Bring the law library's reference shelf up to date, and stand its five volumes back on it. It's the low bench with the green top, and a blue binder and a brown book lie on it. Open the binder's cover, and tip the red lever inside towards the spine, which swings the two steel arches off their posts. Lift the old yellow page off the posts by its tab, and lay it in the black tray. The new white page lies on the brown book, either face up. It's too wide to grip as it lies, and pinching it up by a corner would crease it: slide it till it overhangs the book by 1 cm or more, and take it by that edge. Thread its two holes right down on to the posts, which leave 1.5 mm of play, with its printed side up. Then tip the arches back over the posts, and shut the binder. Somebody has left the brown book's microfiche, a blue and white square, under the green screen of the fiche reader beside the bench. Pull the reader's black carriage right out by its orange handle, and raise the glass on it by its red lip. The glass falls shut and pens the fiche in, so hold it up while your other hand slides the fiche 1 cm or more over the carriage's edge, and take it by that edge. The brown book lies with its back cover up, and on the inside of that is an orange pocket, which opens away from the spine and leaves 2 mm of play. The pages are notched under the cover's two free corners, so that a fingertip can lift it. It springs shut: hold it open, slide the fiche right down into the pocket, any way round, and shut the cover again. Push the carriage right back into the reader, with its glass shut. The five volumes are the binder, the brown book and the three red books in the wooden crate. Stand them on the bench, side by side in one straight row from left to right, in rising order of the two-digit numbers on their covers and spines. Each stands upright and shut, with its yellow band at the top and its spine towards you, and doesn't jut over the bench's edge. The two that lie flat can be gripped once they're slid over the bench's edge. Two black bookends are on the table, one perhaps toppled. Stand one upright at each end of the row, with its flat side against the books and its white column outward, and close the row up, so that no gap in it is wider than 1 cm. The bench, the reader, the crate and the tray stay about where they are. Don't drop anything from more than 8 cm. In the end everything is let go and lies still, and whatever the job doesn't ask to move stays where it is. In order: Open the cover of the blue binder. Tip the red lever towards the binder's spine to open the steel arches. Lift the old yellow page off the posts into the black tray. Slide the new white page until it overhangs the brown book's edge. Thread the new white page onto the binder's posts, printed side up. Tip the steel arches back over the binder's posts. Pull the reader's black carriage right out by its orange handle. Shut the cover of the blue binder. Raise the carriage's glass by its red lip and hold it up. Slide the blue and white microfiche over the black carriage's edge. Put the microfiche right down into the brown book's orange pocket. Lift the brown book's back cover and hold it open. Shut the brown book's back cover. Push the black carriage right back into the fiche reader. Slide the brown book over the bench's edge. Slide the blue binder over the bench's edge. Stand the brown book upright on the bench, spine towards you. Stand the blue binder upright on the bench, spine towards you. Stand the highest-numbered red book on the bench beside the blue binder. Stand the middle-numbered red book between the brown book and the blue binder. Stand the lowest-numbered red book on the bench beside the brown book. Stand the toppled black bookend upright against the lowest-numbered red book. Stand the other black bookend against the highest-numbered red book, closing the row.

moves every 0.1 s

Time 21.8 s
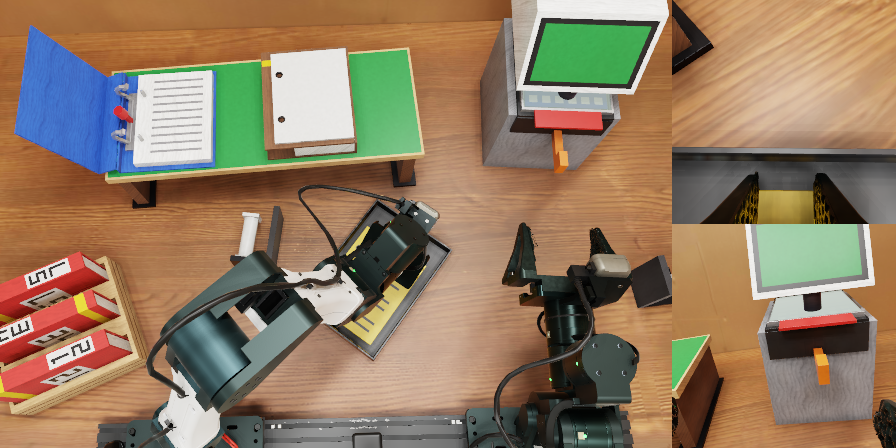C570 R570681313500501600600504500097 L529728326543574552579497438035

L502498501500501499518
L501499501
hold
hold
